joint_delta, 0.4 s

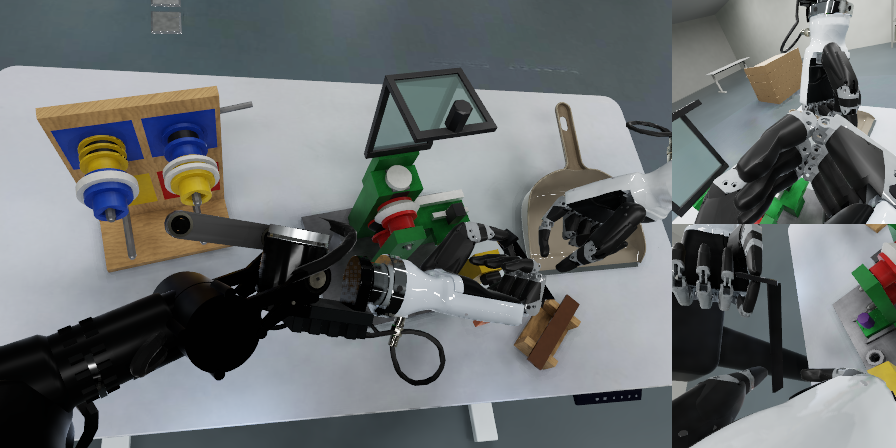R joints 90 -50 -11 86 -11 36 -43, 324 -173 256, -44 73 -52, 72 -6 -69, 30, tips -33 98 197, -38 153 215, -44 110 161, -64 116 153, -85 122 146. L joints -50 18 -21 -90 -113 29 16, 334 -95 294, 73 -66 -19, -68 -66 -33, 2, tips 40 118 192, 43 157 203, 46 120 151, 68 124 144, 89 128 137. Camera 146 195 762, 39 -19 -90, -7 -98 18

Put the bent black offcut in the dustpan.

R542508424563529417519506t500500500 L485506524500487483508498t500500500
